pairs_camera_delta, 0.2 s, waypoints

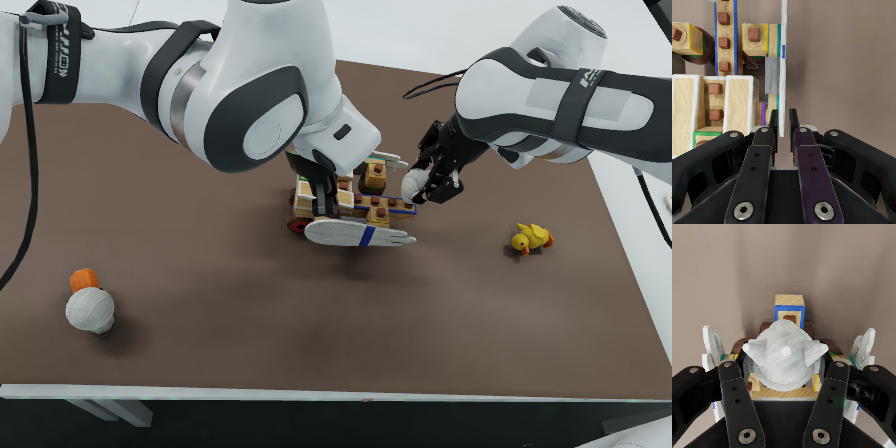R 142 -67 770, -42 49 77, 2 85 -53, 57. L -8 -28 660, 13 51 85, 1 86 -51, 12. Camera 714, 16 -52 -84

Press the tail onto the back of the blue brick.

R: position x=+0 y=+4 z=-1 rotation rx=+0.0 ry=-0.2 rz=+0.1 grip=-40 | L: position x=+0 y=+0 z=+0 grip=-1
